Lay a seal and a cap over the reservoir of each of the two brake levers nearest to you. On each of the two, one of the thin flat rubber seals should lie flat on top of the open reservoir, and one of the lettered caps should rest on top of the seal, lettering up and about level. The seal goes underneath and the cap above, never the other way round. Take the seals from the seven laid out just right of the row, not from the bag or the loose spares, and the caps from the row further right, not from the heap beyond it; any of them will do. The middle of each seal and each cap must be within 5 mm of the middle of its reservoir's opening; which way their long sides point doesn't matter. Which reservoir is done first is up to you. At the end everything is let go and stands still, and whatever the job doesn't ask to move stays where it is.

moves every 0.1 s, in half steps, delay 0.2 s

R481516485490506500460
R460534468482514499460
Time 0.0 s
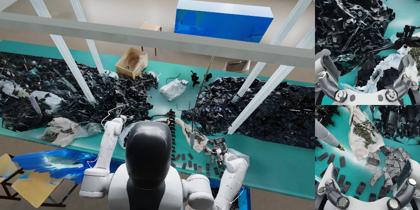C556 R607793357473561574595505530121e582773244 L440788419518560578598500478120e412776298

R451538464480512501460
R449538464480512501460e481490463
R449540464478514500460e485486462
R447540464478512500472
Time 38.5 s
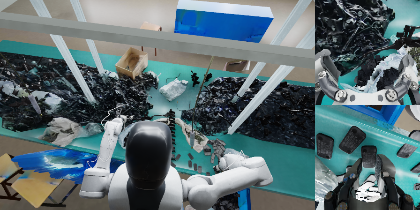C556 R621836321500600501401500488026e619701292 L440788419518560578598500478120e412776298

R499502494
hold
hold
hold
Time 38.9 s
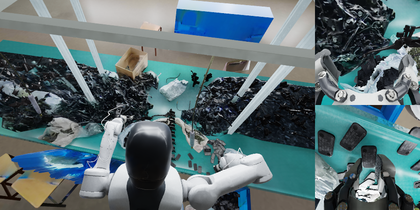C556 R621836321501600500401501487026e618699294 L440788419518560578598500478120e412776298

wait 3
R471494507500516500490
R443488514500532500490
R452488516503520504490
R452488518502520502490e495492509
R443486520502532500490e495496509
R452490516500518502490
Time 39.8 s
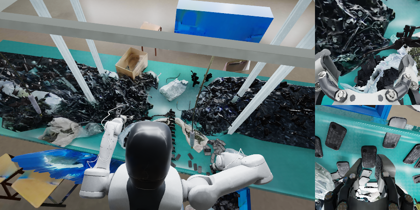C556 R613834322502600500400502507026e618698294 L440788419518560578598500478120e412776298

R454490516500520502490
R442488518500532500490
R452492514503520504490
R452490518503520504490
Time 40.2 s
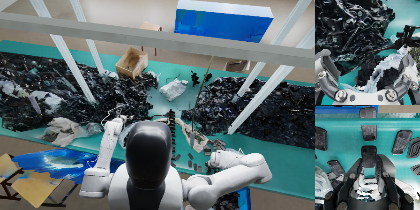C556 R602832325502600499404502527026e618699294 L440788419518560578598500478120e412776298

R443486520500532500490
R452490518502520502490
R452492516502520502490
R443488520500532500490
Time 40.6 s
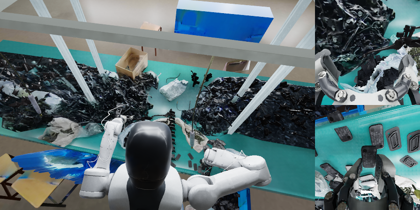C556 R592830328501600500409501542026e619703292 L440788419518560578598500478120e412776298

R452490516501518504490
R454492518503520504490
R445488522500532500490e489510532
R456490516500518502490e486496537
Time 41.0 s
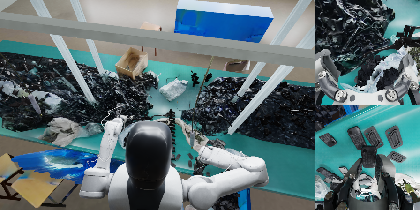C556 R584828332502600500419501559026e619706294 L440788419518560578598500478120e412776298

R458492517502518500490
R445488524500532500490
R456490518500518502490e480494540
R459492519500518500490e476486547
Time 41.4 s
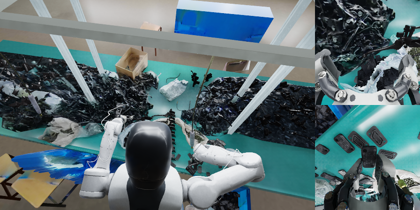C556 R573825336501600499433501574026e616707300 L440788419518560578598500478120e412776298

R449488525500532498490
R459490523502520500490
R461490523502520500490
R448488529500532500490e464490551
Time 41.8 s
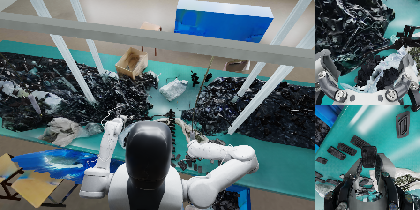C556 R564823339501600499445501584026e612707309 L440788419518560578598500478120e412776298

R462490525502518502490e470488540
R466490528502518500490
R451488533500532498490
R462490529502520500490
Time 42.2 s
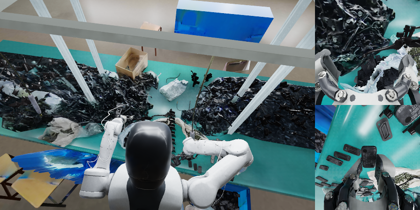C556 R556822343500600499462501593026e606706316 L440788419518560578598500478120e412776298

R462494529502520500490
R451492537500532500490
R462492529502518500490
R465496532502520500490
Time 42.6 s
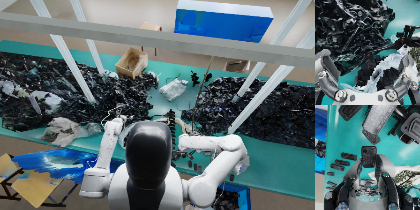C556 R546820349500600499482501598026e600706323 L440788419518560578598500478120e412776298

R457498536500530500490e453492536
R463496535502520502490e458486529
R477498530502516500490
R479500530500522498490
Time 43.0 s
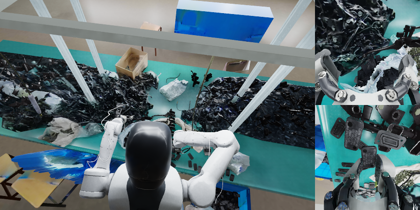C556 R540819354500600499496501600026e594706328 L440788419518560578598500478120e412776298

R476500528500520500490
R479500522502516500490
R487506516502518500490e472492515
R488508512500518500490e472490515
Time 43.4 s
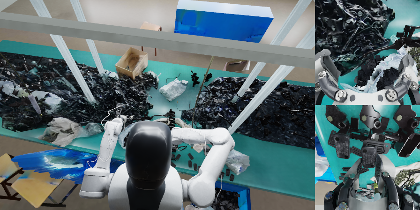C556 R535819360501600499511501599026e588706332 L440788419518560578598500478120e412776298

R496506515502516498490
R496506513502516500490
R495506507500510500490
R497506505e483490507
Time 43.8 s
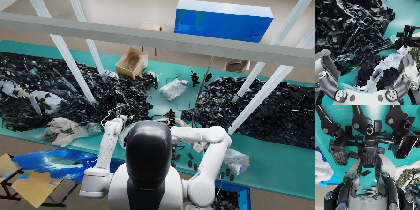C556 R533821362500600499523501597026e584706334 L440788419518560578598500478120e412776298

R499508504e479486508
R503508508
R503504508
R501500504
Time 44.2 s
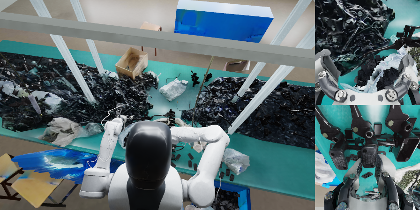C556 R533823362500600499524501597026e582705336 L440788419518560578598500478120e412776298

hold
hold
R498500502500502502514
R498500502500502502508
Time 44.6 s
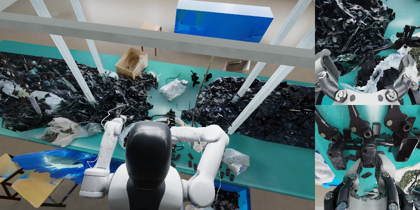C556 R533823362501600499525501597026e582705336 L440788419518560578598500478120e412776298

R500500502500502500505
hold
hold
hold
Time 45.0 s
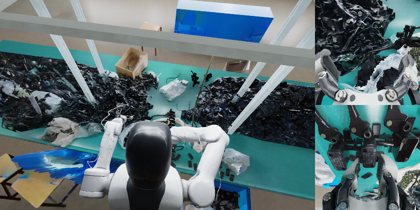C556 R533823362500600499525501597034e582705335 L440788419518560578598500478120e412776298

R500482502
R500466502
R503444491502498502514
R508432478502498502514
R514436463500500500524
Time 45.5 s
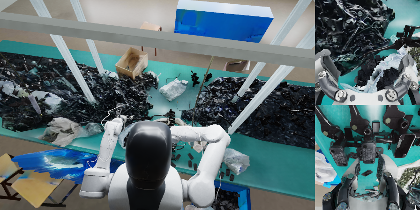C556 R533819362500600499526501597037e583702334 L440788419518560578598500478120e412776298

R516444453500500500517
R509468468500500500510
R503488491
hold
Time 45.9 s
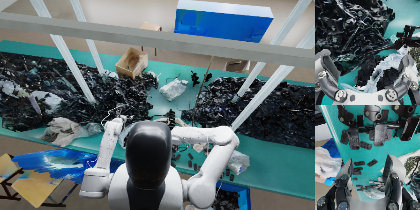C556 R536807354500600499525501597063e589695329 L440788419518560578598500478120e412776298

hold
hold
hold
hold
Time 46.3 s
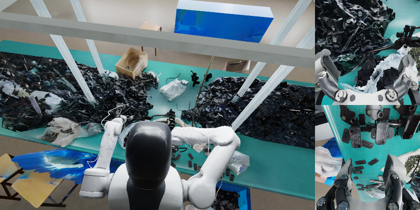C556 R536807354500600499525501597063e590694328 L440788419518560578598500478120e412776298

hold
hold
hold
hold
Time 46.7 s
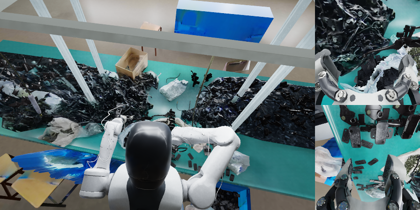C556 R536807354500600499525501597063e590694328 L440788419518560578598500478120e412776298

hold
hold
hold
hold
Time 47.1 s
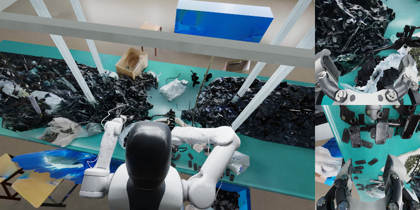C556 R536807354500600499525501597063e590694328 L440788419518560578598500478120e412776298

done
